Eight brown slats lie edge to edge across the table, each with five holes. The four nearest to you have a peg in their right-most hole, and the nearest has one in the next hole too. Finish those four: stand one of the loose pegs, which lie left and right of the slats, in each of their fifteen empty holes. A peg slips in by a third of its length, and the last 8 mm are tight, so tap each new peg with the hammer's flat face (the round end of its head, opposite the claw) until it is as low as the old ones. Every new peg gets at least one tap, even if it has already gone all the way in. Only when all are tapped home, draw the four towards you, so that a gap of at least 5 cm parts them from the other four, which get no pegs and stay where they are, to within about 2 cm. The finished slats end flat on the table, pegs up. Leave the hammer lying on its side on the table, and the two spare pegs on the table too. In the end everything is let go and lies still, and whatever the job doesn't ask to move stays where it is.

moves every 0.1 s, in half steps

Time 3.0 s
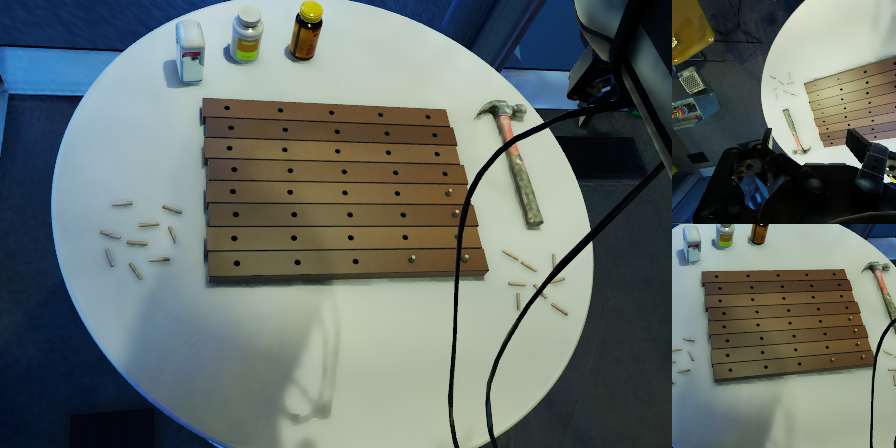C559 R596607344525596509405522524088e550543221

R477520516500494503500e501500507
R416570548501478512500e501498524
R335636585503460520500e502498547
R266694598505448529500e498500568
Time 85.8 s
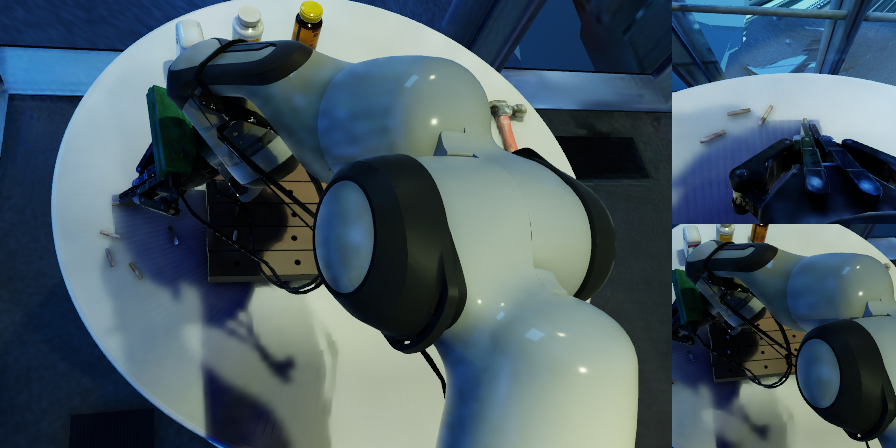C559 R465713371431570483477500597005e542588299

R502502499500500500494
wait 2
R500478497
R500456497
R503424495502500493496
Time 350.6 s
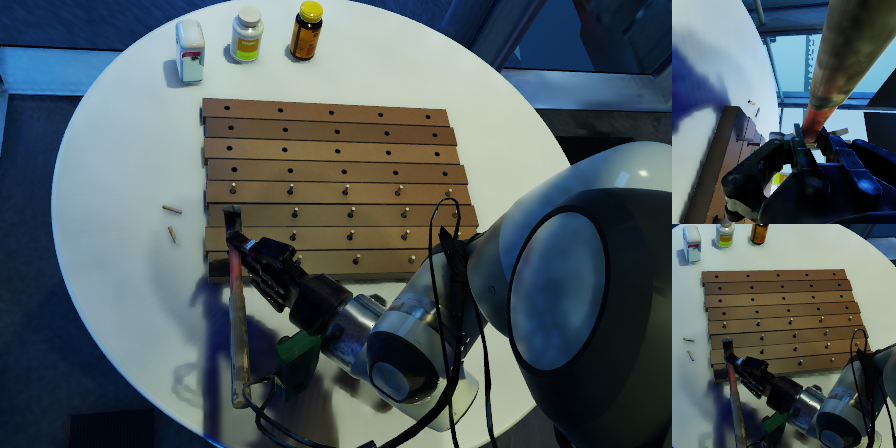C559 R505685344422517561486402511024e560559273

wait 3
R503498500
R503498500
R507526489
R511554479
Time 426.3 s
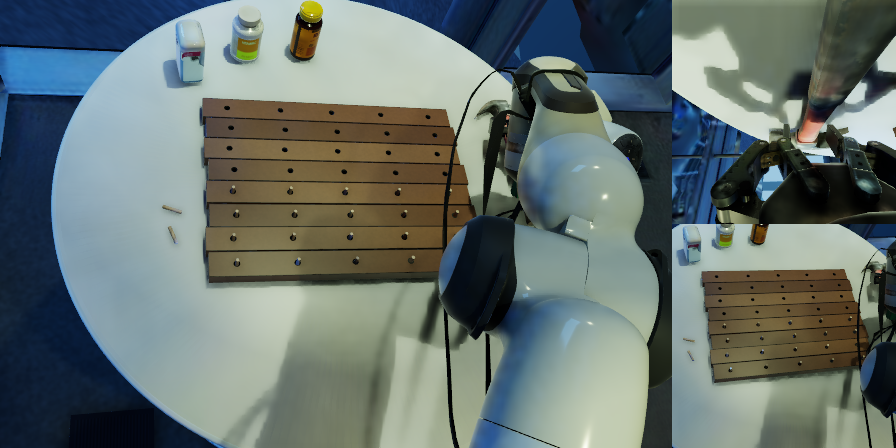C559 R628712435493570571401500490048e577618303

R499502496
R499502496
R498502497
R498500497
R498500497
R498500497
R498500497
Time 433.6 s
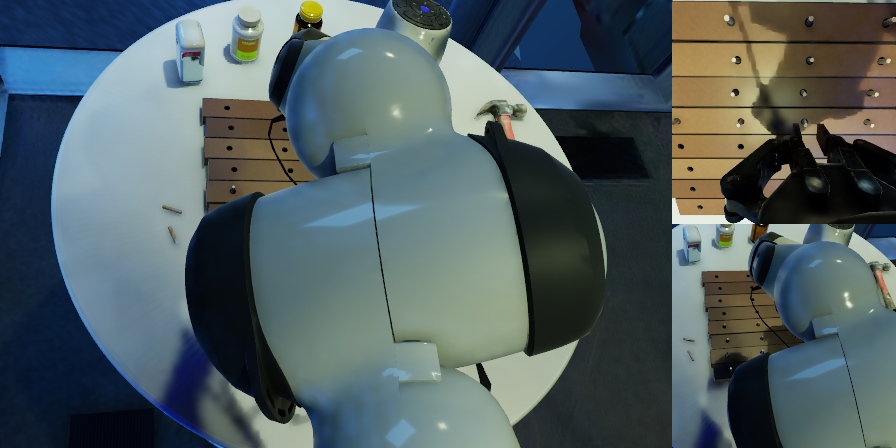C559 R549702384501600500401501488026e523575285

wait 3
R500508497
R499516496
R499520496
R499524496
R499524498
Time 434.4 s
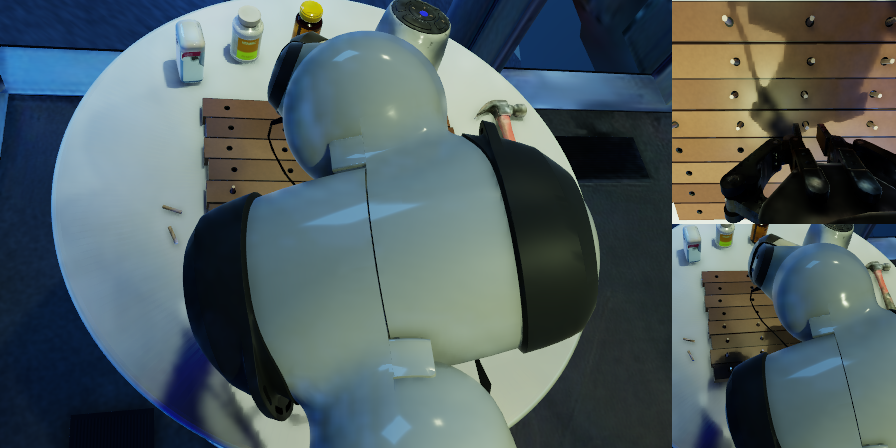C559 R549703383501600499401501489026e523576286

R497524500
R494522499
R494520499
R496518501
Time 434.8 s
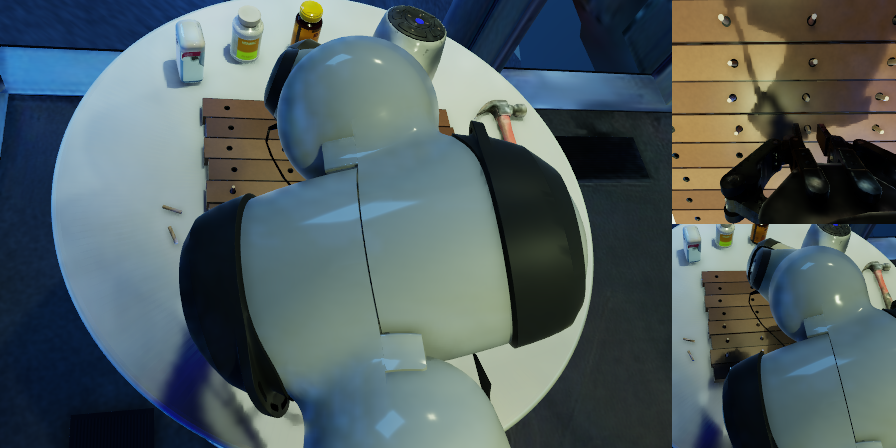C559 R550706383502600499401501490026e522577286

R496514501
R496512501
R494508502
R494506502
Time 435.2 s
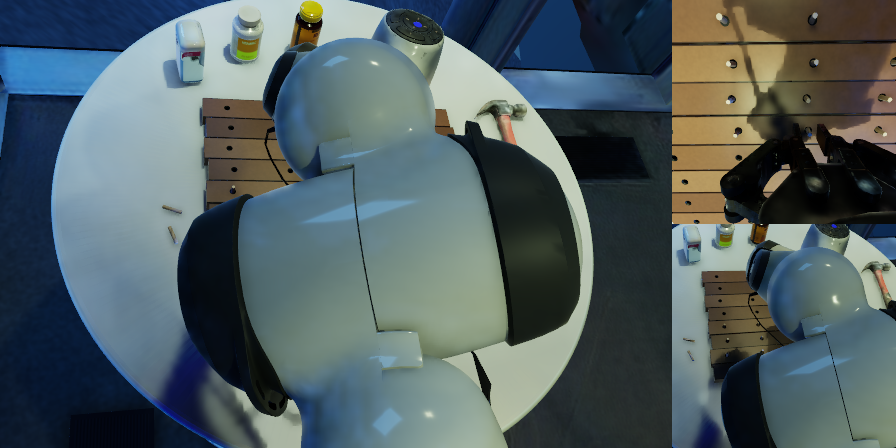C559 R550707383502600499401502490026e522578287

R494506502
R494506502
R497506502
hold
hold
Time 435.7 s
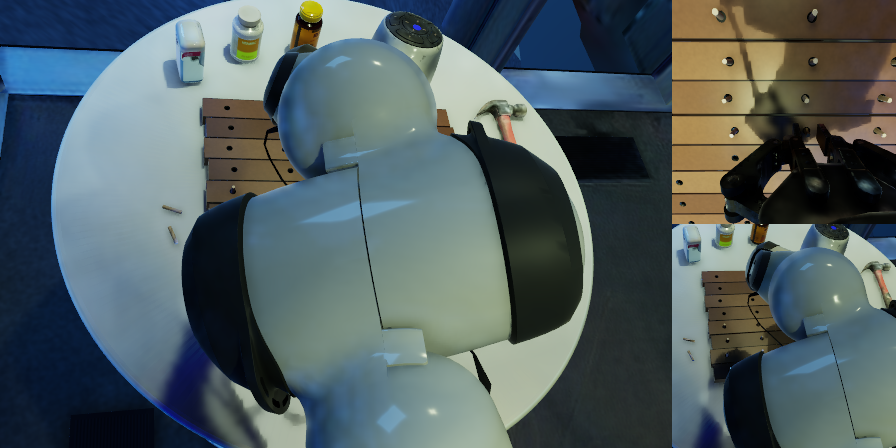C559 R549708383501600500401501489026e523578287

hold
hold
hold
hold
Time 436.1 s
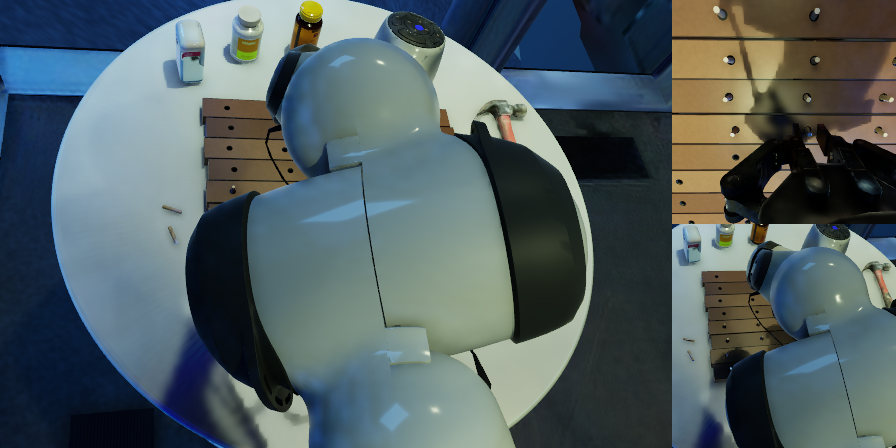C559 R549708383500600500401500488026e523578287

hold
hold
hold
R499498498500500500473
R499498498500500500473
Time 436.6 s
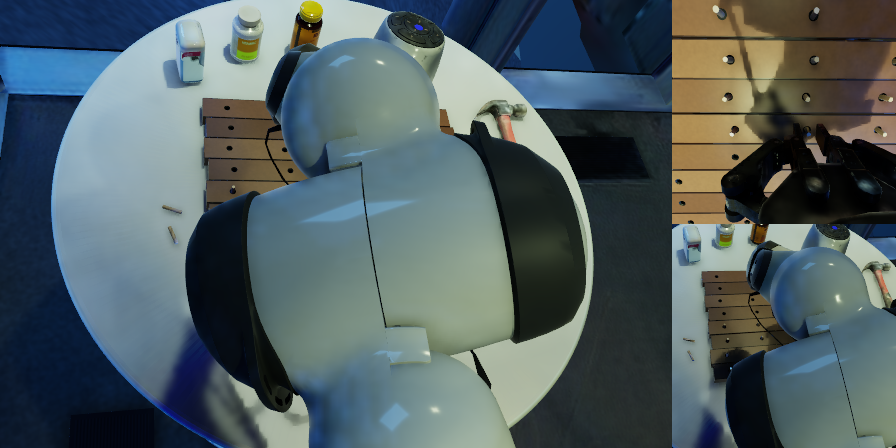C559 R549708384500600500401500488019e523578287

R499498498500500500476
R499500498500500500486
R499500498500500500495
R499500498500500500495
R500498490500500500495
R500498484
R502498470
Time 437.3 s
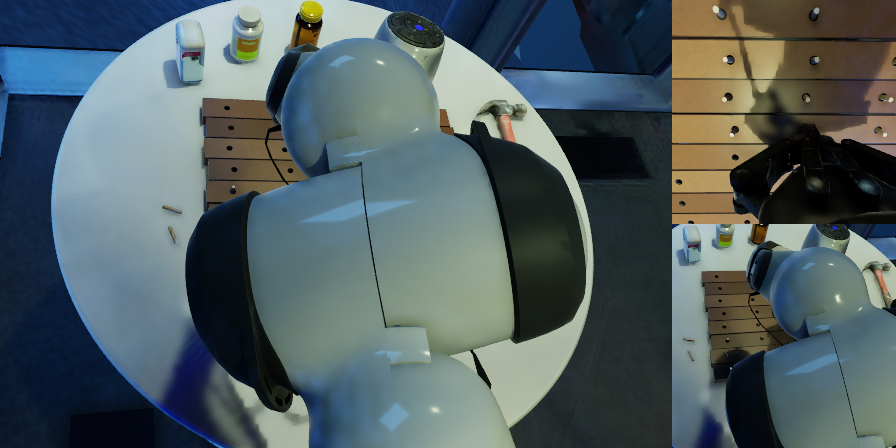C559 R549708383500600500401500488004e523578287

R504498456
R504498443
R505498432
R508498423
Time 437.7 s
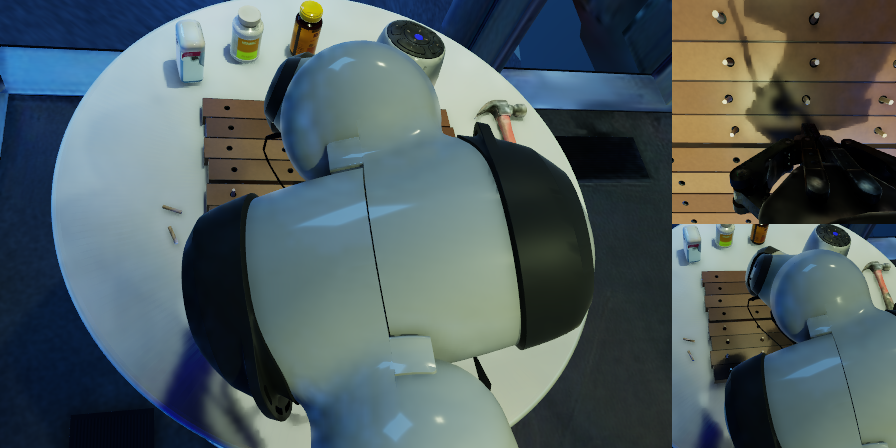C559 R549708382501600503401501488004e523576286

R509498414494500502495
R506500421491500502495
R506500421491500502495
R506500424493500501495
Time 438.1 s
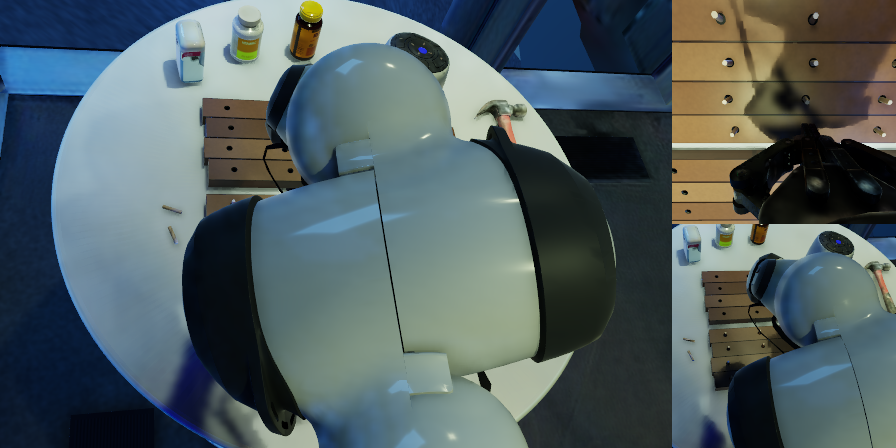C559 R550707377501600503401501489004e523573283

R507500425493498501495
R507500431493498501495
R506500434493500501495
R508502435493500501495
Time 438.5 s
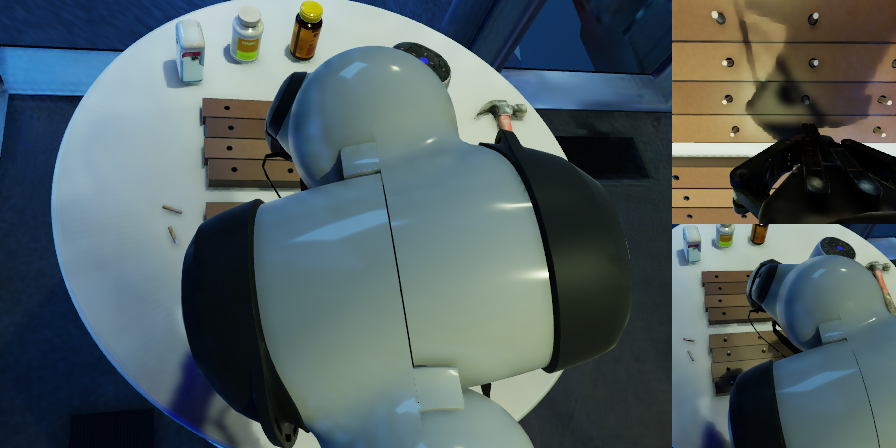C559 R550707373501600503401501488004e523571281

R508502435493500501495
R509502437491500502495
R507502438491500502495
R507502441491500502495
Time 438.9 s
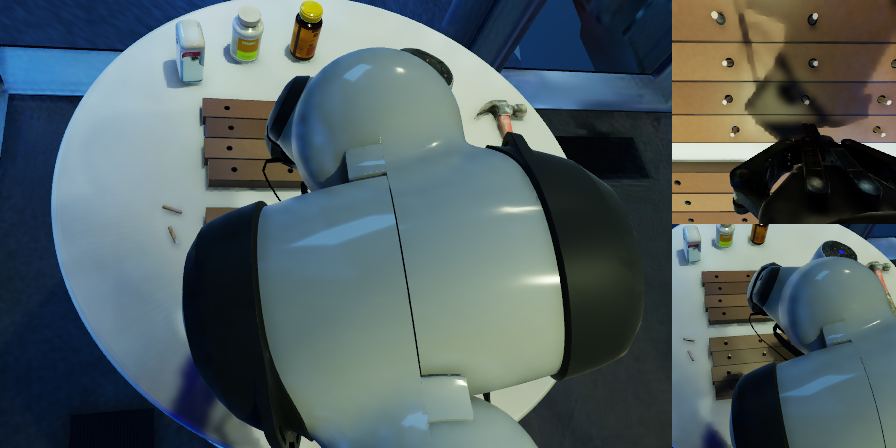C559 R550707371500600503401501488004e523570280

R507502444493500501495
R508502448493500501495
R507502451493500501495
R506504452493500501495
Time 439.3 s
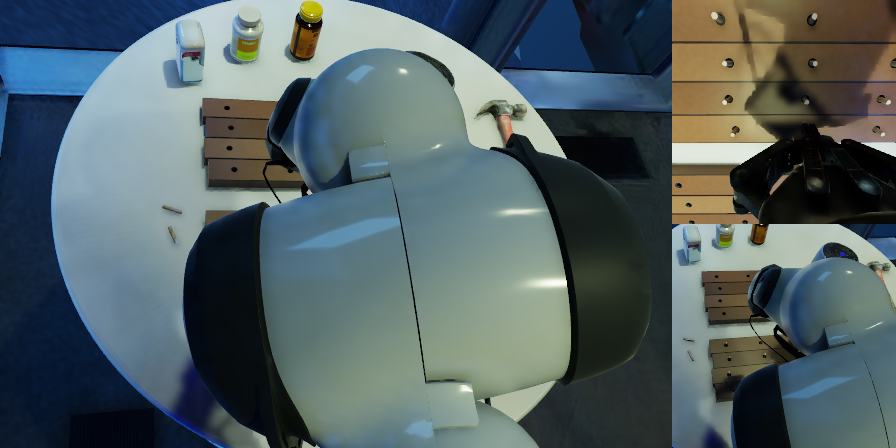C559 R550707370500600503401501489004e524569280

R505504455493500501495
R505504455493498501495
R505504461493500501495
R504502469493500501495
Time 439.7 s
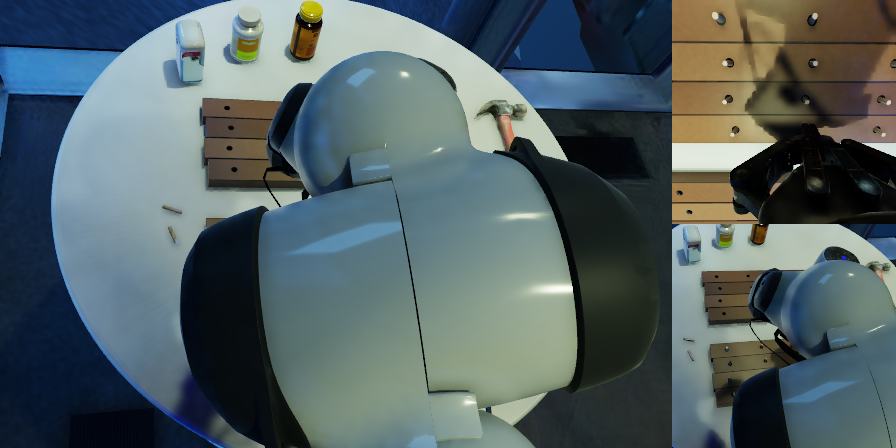C559 R551707366500600501401501488004e523568278

R502502480
R500502490
hold
hold
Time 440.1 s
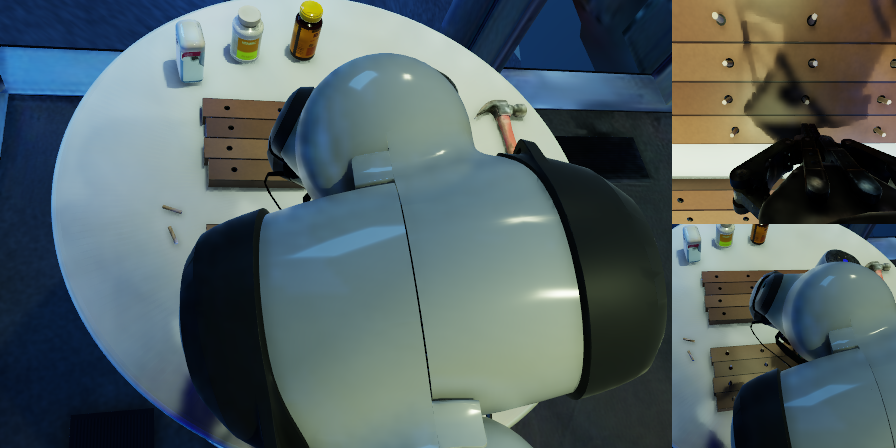C559 R551707364500600500401500489004e523567278

hold
hold
R500500503497498500531
R500500503499498498531
R499500506500500500529
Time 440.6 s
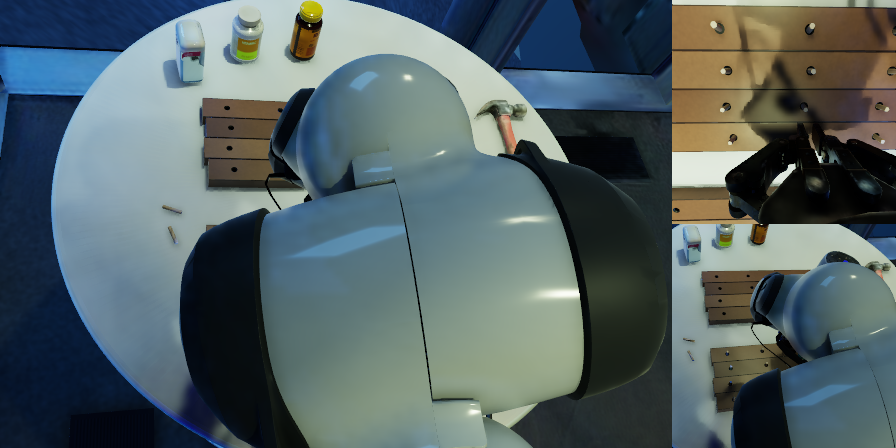C559 R551708362499600498401499488019e523567278

R500494520503500498520
R503494523506500498511
R503494523
R503478526
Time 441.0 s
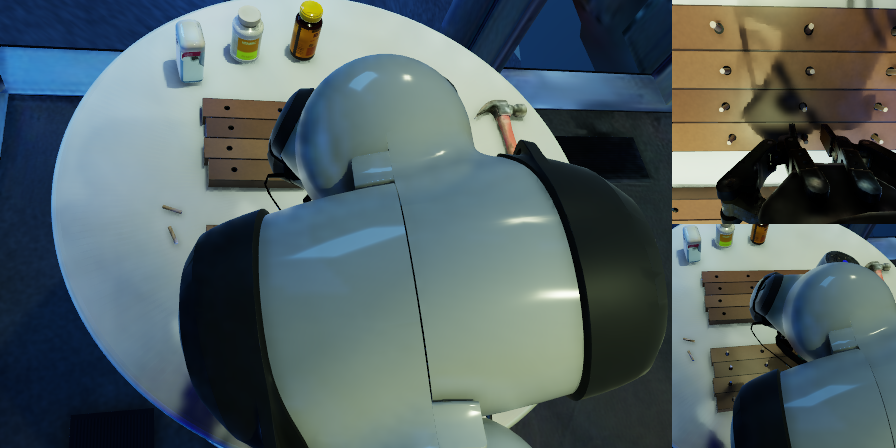C559 R551708362500600498401499488035e523567277

R503462526
R500436523
R496414518
R490398513
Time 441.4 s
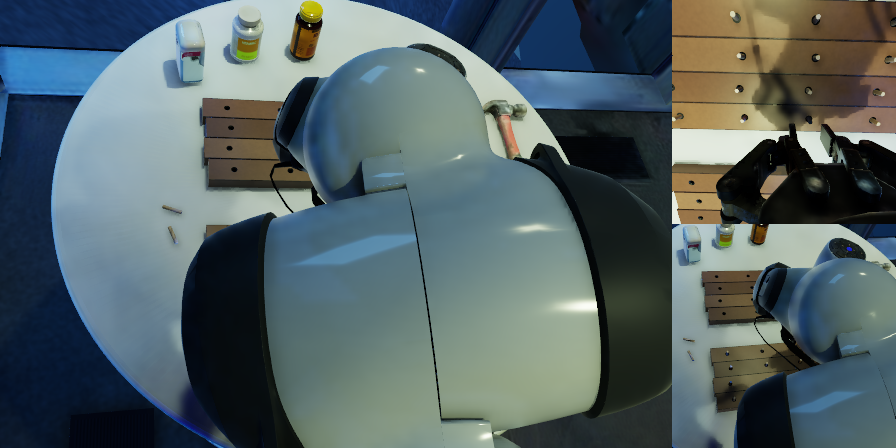C559 R552700366502600500401502486035e524564275

R486390511
R486388508
R486390508
R488400507
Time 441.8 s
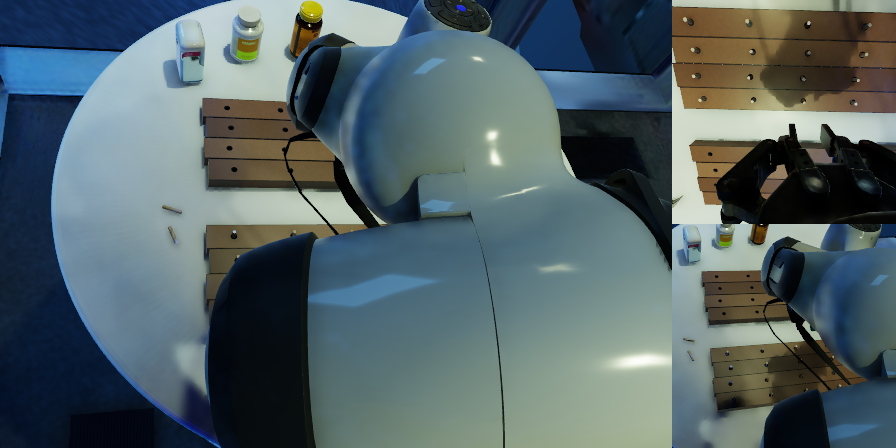C559 R552684368501600501401501486035e527558268

R488408507
R488432504
R488450501
R490472500
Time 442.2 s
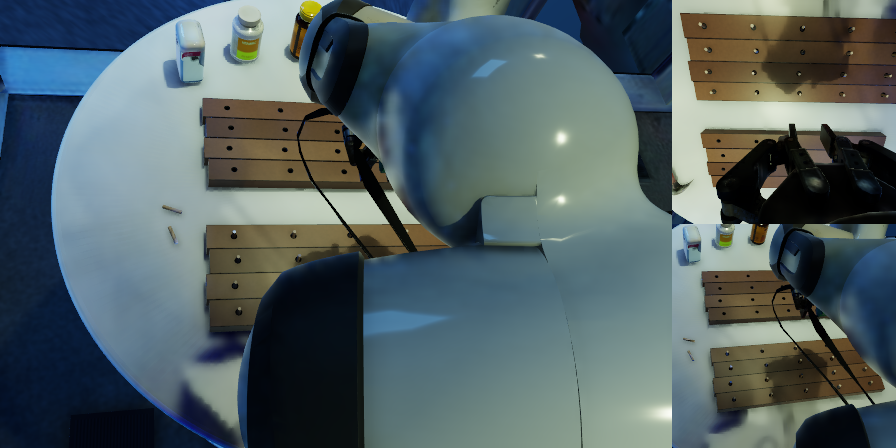C559 R551674369500600501401500487035e530555264

R490486500
R490494500
R490496500
R490494500
R493494501
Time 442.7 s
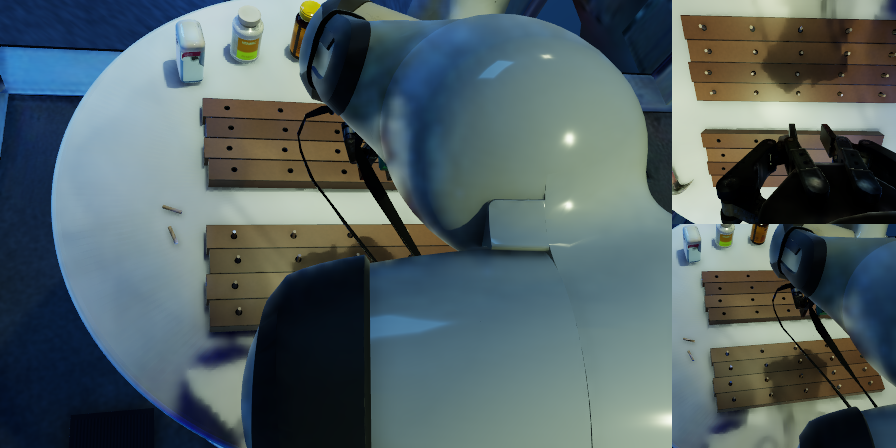C559 R551673369500600500401500487035e531555263

R493494501
R496496501
hold
hold
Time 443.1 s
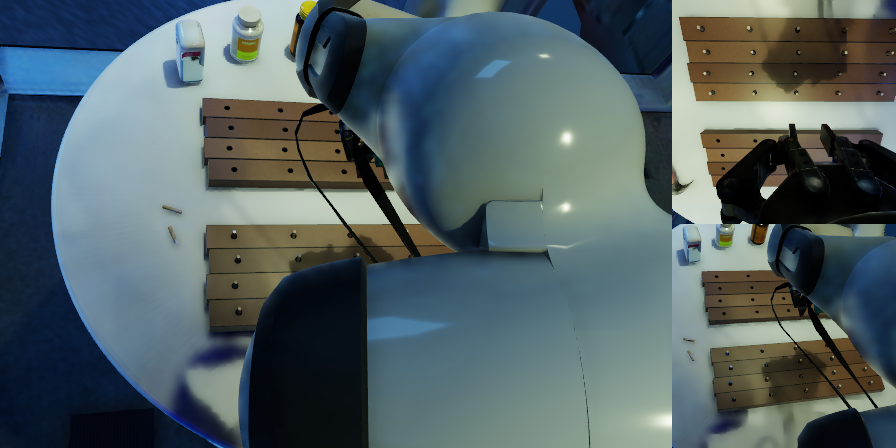C559 R550672369500600500401500488035e530555263

hold
hold
hold
hold
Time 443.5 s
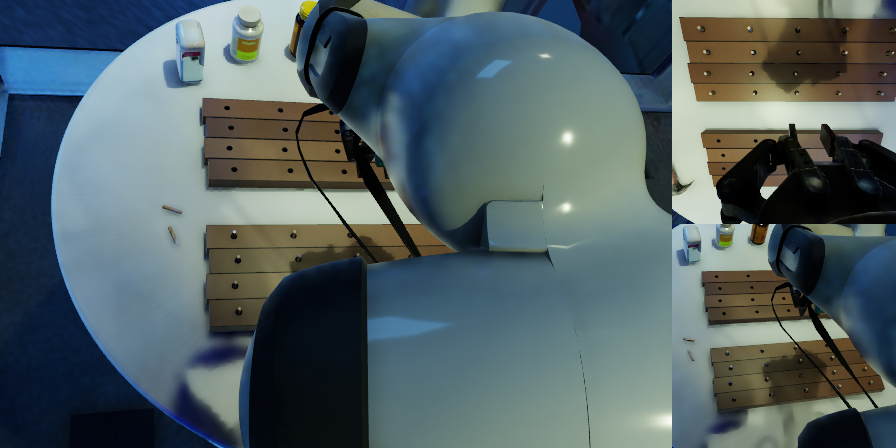C559 R550672369500600500401500488035e531555263

hold
hold
hold
hold
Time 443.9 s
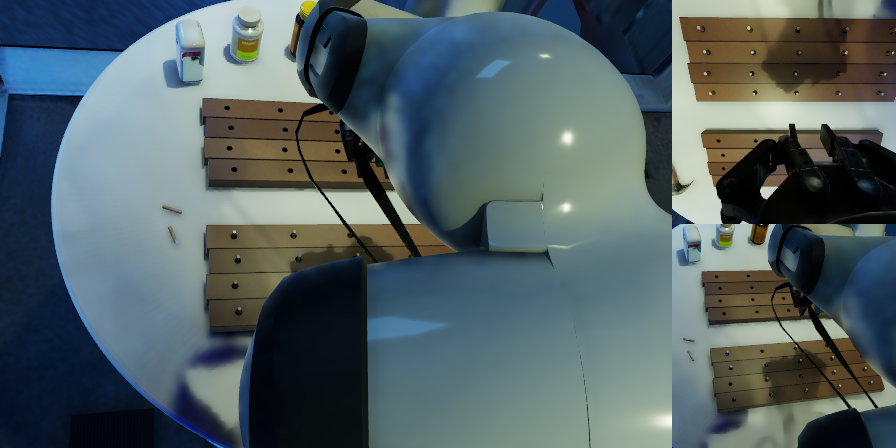C559 R550672369500600500401500488035e531555263

hold
hold
hold
hold
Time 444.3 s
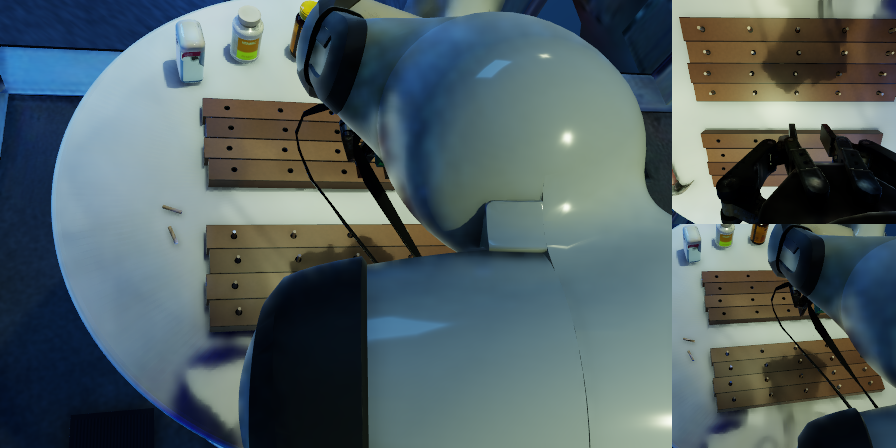C559 R550672369500600500401500488035e531555263

done
